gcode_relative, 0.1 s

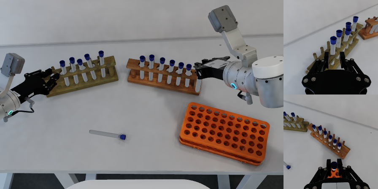R 542 -119 242, 68 34 -64, 45 -89 0, 14. L 612 297 117, 78 -55 -29, -57 -82 0, 23. Camera 24 7 878, 56 3 -83, 1 -100 -3

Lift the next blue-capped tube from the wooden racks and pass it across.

T1 G91 G1 X0.0 Y0.0 Z0.0 A0.0 B0.0 C0.0 S0.0
